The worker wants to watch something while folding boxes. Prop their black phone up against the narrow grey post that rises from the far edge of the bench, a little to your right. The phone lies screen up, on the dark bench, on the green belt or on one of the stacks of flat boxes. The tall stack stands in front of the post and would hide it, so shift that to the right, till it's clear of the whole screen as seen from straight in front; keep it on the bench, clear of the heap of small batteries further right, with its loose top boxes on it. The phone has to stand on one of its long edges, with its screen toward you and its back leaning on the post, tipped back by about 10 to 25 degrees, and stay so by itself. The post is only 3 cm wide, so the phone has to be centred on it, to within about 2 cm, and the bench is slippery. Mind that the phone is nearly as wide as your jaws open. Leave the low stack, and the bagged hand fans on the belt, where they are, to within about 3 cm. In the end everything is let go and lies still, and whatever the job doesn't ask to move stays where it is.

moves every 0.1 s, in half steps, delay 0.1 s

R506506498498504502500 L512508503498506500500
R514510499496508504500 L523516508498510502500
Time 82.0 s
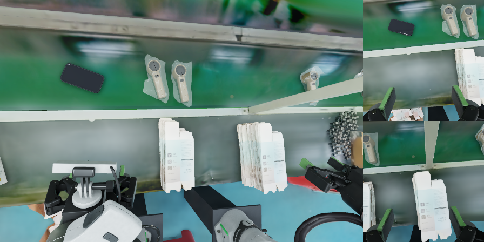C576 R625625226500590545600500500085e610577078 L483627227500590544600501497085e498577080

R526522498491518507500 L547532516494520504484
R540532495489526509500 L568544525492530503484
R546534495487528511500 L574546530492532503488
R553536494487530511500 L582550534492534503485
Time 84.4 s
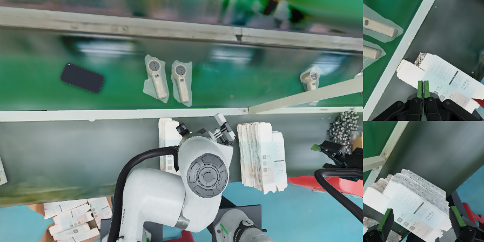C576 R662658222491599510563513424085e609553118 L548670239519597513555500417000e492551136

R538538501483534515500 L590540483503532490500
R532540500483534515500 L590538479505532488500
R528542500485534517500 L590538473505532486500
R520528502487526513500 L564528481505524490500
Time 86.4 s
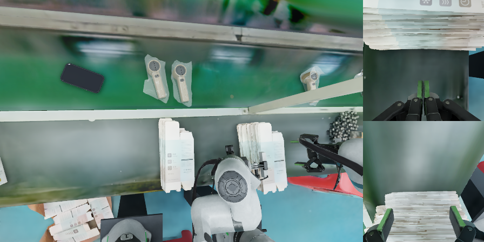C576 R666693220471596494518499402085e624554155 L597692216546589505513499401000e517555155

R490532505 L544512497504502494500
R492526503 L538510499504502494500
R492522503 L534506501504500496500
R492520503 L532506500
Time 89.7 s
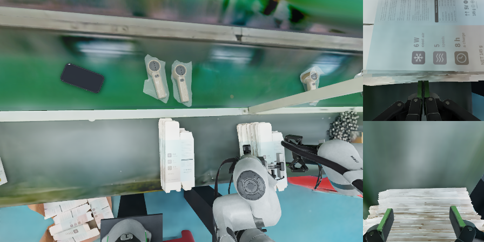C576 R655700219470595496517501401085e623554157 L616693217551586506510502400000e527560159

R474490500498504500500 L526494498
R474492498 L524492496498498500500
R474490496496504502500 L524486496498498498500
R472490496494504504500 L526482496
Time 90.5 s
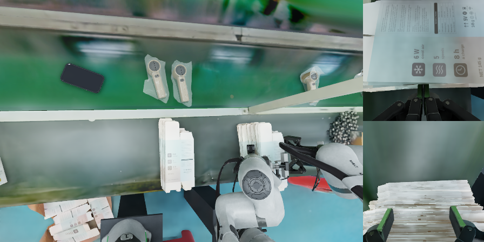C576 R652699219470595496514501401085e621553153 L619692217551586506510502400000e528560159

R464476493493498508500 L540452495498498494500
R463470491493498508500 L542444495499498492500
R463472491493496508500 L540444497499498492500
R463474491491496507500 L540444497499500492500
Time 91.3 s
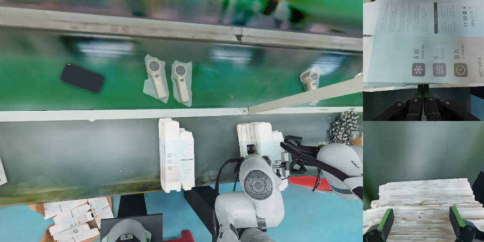C576 R652698219470595497513501401085e621553153 L619692217550586506510501401000e528560159

R461476489491496507500 L542444495499500490500
R461476489491496507500 L542444495499500490500
R455474487491496509500 L546438495499500490500
R449472484489496511500 L553432494499500488500
R445464484489496511500 L557422494499500486500
R441458482489496513500 L563414495499500486500
R445452482489496513500 L567406495499500486500
R449448482487496513500 L571402495499500486500
R459450483487496511500 L581402494499500486500
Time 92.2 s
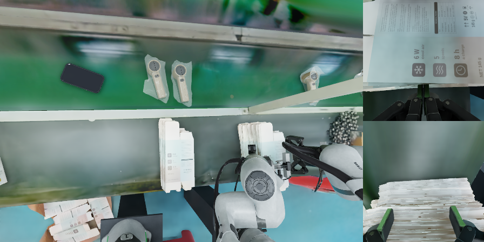C576 R652696219470595498513502401085e621552151 L620690217550586507510502401000e527560158

R467452481487496511500 L591404495499500486500
R483460483487498511500 L605412496497500486500
R495466484487498513500 L619418497497502486500
R513472487487498511500 L632426502497502486500
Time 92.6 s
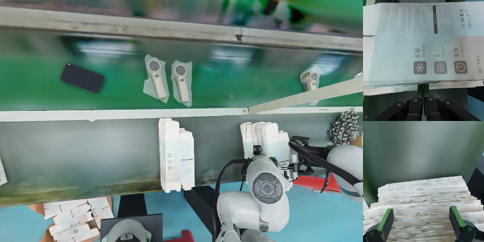C576 R656693219470595498512502401085e621552149 L623686217551586507510502401000e526559158

R500500500500500500500 L500500500500500500500
R500500500500500500500 L500500500
R490506501 L494496502
R492504503 L506484500
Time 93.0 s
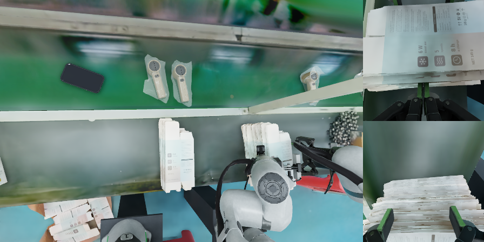C576 R660692219471596500511503401085e621552149 L626687217551586507510502401000e528560158

R496502504 L504486498
R496500506 L504486498
R496500506 L504486498
R500500506 L500488498
R504500506 L498488498
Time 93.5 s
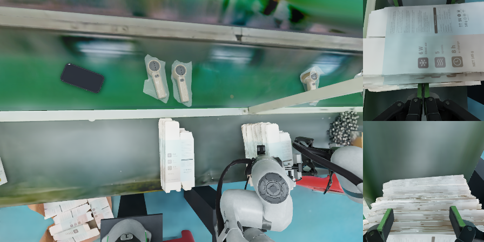C576 R660693219472596500511503401085e621552149 L626686217551586507510502401000e528560158

R512500505 L490488497
R520500505 L482488495
R526500506 L474488494
R534500507 L469490492
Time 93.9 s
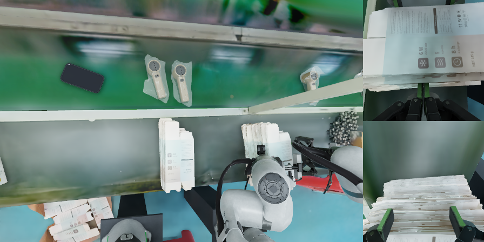C576 R660693219472596500511503401085e621552149 L626686217551586507510503401000e527559158

R535506509 L463500489
R533514511498496504500 L461510487
R527528510496494506500 L463526487498498502500
R523538510491492507500 L469532488
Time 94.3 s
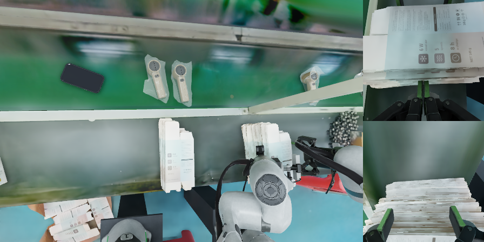C576 R662692220472596501512505401085e622552150 L624685217552585508511502401000e526559157

R519542509491490507500 L473536488498496502500
R517534507492492505500 L479530492
R515530509492494505500 L482532495
R511526511491494507500 L484532497498498502500
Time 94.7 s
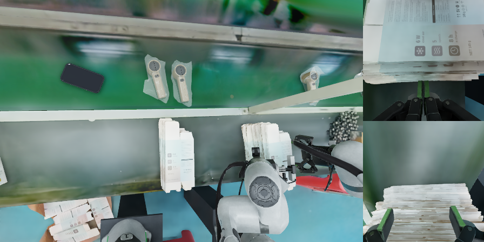C576 R663696220470595499515503401085e624554155 L622688215552585508513501401000e526559157

R509524511493494508500 L484534499
R507526513493492508500 L484534499498496504500
R507528511493492508500 L486534499
R505522510494494506500 L490528501
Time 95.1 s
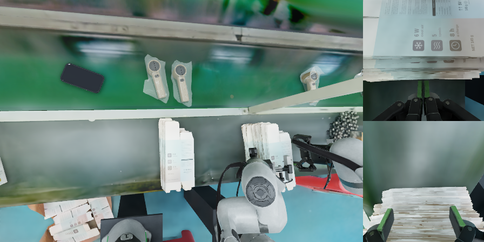C576 R663699220469595497517503402085e625555159 L621691214551586508514501401000e527559158

R505518510494496506500 L492524501
R505512508494496506500 L494518504
R505508508494498506500 L494514504
R506506506494498504500 L496514504
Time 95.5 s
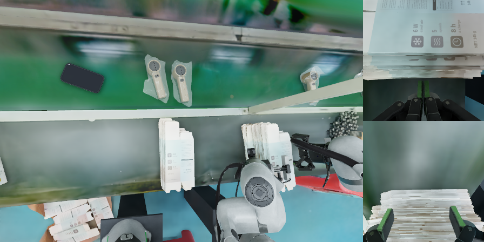C576 R663701221468595496519502402085e626556161 L620692214550586508515500401000e528560159

R506506506496498504500 L496514504
R508508507 L496512504
R506506504 L498508504
R504506502 L500504502
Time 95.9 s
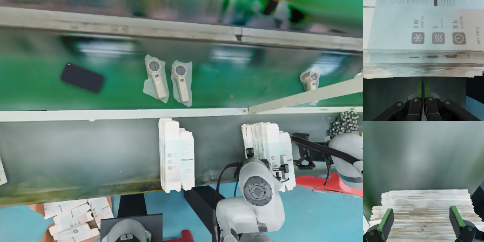C576 R664701221467594494519501402085e627556163 L619693214550586508515500401000e528560159

hold
hold
R498496498
R498496498
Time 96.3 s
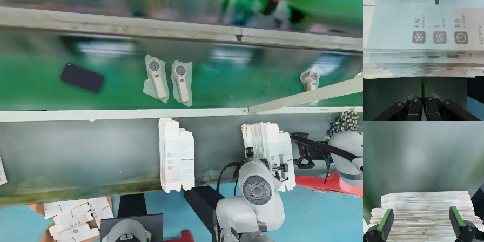C576 R664702222467594493520500402085e627557165 L619694214550586508515500401000e529561160

R498496498
R498496498
R498496498
R498496498
R498496498
R498496498
R498496498
R498496498
R498498496
R498498496
R498500496
R498500496
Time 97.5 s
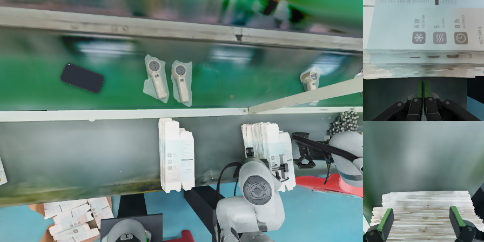C576 R664701222467594494520501402085e627557164 L619694214550586508515500401000e529561160

hold
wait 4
R492498493498502500500 L510502503
R485496489498504500500 L519506507
R477492488 L527502508
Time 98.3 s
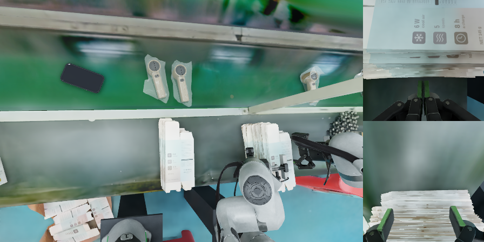C576 R664701221466594494520501402085e627557163 L620694214550586508515500401000e529561160

R473488490 L533500509
R470486494 L536500507
R470486498 L534500505
R472488498 L534498503498500502500
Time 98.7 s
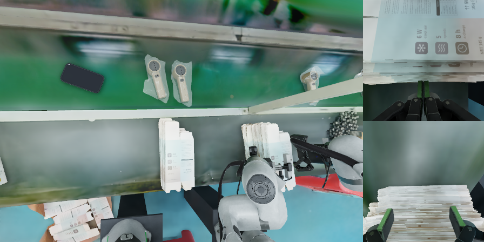C576 R661700220465594494519501402085e626556161 L623692216551586508514501401000e529561160

R474490496494502500500 L532496500498500500500
R474492494494502502500 L530492500
R474490494492502501500 L530488500498498498500
R473488492492500503500 L534480501498498496500
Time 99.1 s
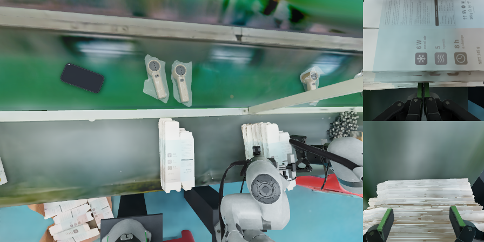C576 R658699219465593495518501402085e625555159 L625691216551585508513501401000e530561160

R469484492492500503500 L538472501498498494500
R469482492492498503500 L540468501498498494500
R467476491492496503500 L542460501498498494500
R465472489494496506500 L544450501499498492500
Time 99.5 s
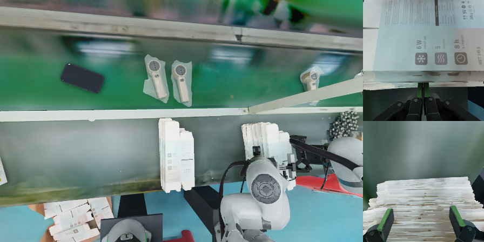C576 R658699219464593494516500401085e625555158 L625691216551586508514501401000e530561160

R465466489494496506500 L544444501499498492500
R465462489494496506500 L544438501499500492500
R463464489492496505500 L544438501499500492500
R463468489492496505500 L544440499499500492500
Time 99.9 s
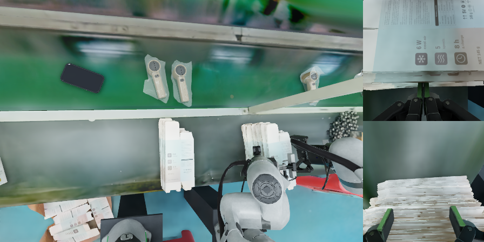C576 R658697219465593495516500401085e624554157 L625691216550586508514501401000e530561160

R461476489492496505500 L546440497499500490500
R463484487492494505500 L546440497499500490500
R465490485492494505500 L546442499499500490500
R465490485492494505500 L546442499499500490500
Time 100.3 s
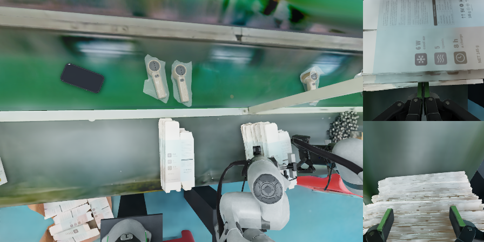C576 R658695219464593495515501401085e623554155 L625691216550586508514501401000e530561160

R465490485492494505500 L546442499499500490500
R465490485492494505500 L546442499499500490500
R459492487489494507500 L552440498499500488500
R453494486489494509500 L558438498499500486500
R449492486489494509500 L562434499499500486500
R447490486489494509500 L564430499499500486500
R447484486489494509500 L564426499499500486500
R447480486489494509500 L564422499499500486500
R447472486489494509500 L564416499499500486500
R447466486489494509500 L564408499499500486500
R447468486489494509500 L564410499499502486500
R447472484489496509500 L564412497499502486500
R447478482487496509500 L564418497499502486500
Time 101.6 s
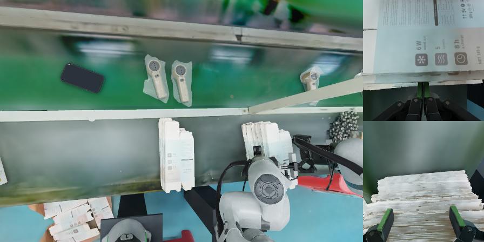C576 R657693220464593495516501401085e623553154 L625690216550586508515501401000e529561159

R447482482487494509500 L565422495499502486500
R449484482487494509500 L567424495499502486500
R449484482489494509500 L567424495501502486500
R449484484489494509500 L566422497501502486500
R449484484489494509500 L566422497501502486500
R449482484489494509500 L566418497501502486500
R447478484489494509500 L568414497501502486500
R453474482487496509500 L574408498501502486500
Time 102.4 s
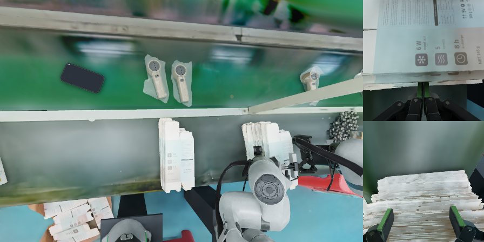C576 R657692220464593495516501401085e623553154 L625689216550586508514501401000e528560159

R457470483487496509500 L582400498499502486500
R469470484487496509500 L592400497499502484500
R479470484489498509500 L602400498499504484500
R493476485489498509500 L616408501499504484500
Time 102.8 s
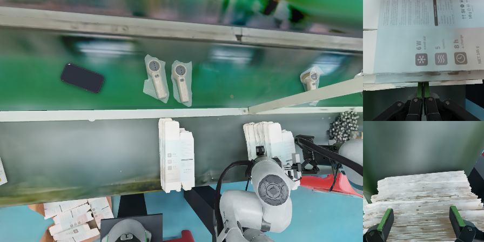C576 R659691219464593495515500401085e623553153 L626687216550586508514501401000e528560158

R503480488489500509500 L628416504499506486500
R515484491489500509500 L640424505499506486500
R500490494489498509500 L626432506499504488500
R506494496489496509500 L632440506499504488500
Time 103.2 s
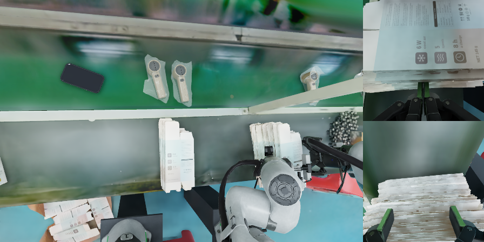C576 R666689218464593496512500401085e624553153 L633683216552585507511501401000e529560158

R514496499489496509500 L640446509499504488500
R526496500489498511500 L652446509499504488500
R512494499489496511500 L636446508499504488500
R516496501489496511500 L642446509499504488500
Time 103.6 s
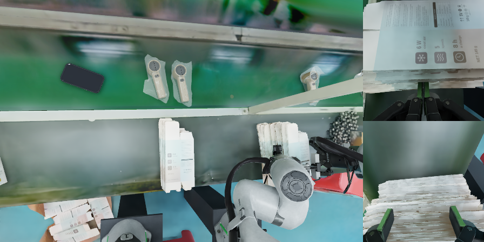C576 R674688218465593497509500400085e627554156 L641682216552585505509501400000e533563160

R520496504491498511500 L644446509499504490500
R528496504491498511500 L652444511499504490500
R510494505491496513500 L634446510501502490500
R510496507493496514500 L636446510501502488500
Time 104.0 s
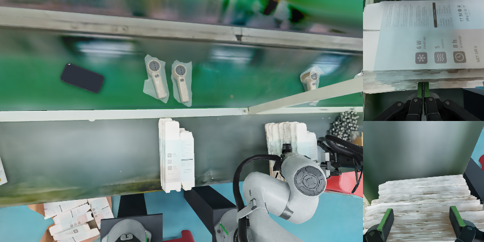C576 R684688217465594497507499400085e630556160 L651682217552585503506500400000e538567162

R507496509493496516500 L633448512501502488500
R511496509493498516500 L637448512501504490500
R511496511495498516500 L637446512501504490500
R507498513495498516500 L633448512503502490500
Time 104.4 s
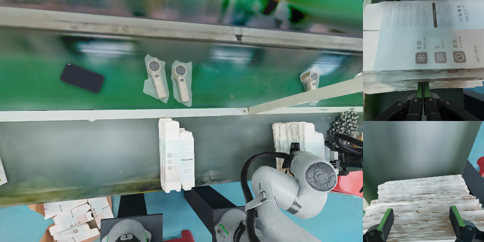C576 R693688217466594496505498400085e634558164 L660682217552585501503499400000e543570164

R497500512495498516500 L622450511503500490500
R487500513495496516500 L612452510503500490500
R473506514495496518500 L598456509503498490500
R461510513497496518500 L588460509503498490500
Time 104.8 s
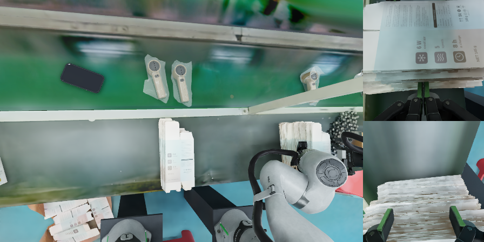C576 R701689217467594496503497400085e637561167 L668683218552585500501499400000e547575165

R453512512497496518500 L580462508503498490500
R449514512497496518500 L574464506503498490500
R447514512497494516500 L572464505503498488500
R445516512497494516500 L572462505503498488500
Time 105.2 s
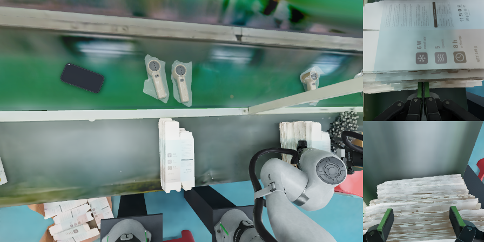C576 R702691217466594496503497400085e638562169 L669685218552586499501499400000e549577166

R447516512497494516500 L574462506503498488500
R447518512497494514500 L574462506503498486500
R461516515499494510500 L560470509505498488500
R471514516501494508500 L549474512505498490500
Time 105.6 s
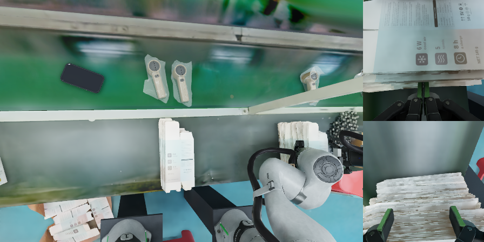C576 R702693217465593496503497400085e639563171 L669689218551586499501498400000e550578166

R477510518502494506500 L543474513505498492500
R483508519504496504500 L537476515505498492500
R487506519504496502500 L525488508502498496500
R489506517504496502500 L514504505
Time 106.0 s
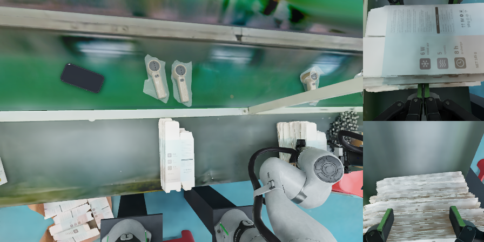C576 R702694217465594496503497400085e640564171 L670688219552585500501499400000e551578167

R491506517 L508508505502500500500
R495506518 L504514506
R497508518504496500500 L500518506502500502500
R501508518 L496522506
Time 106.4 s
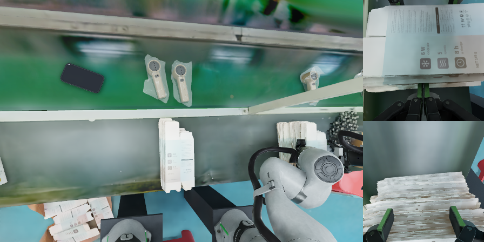C576 R702694217465594497504498400085e640564171 L670688220552585501501500400000e551579167

R503508518504496498500 L494524506500500504500
R503508518 L494522504
R503508516 L496520502
R503508516 L498516502
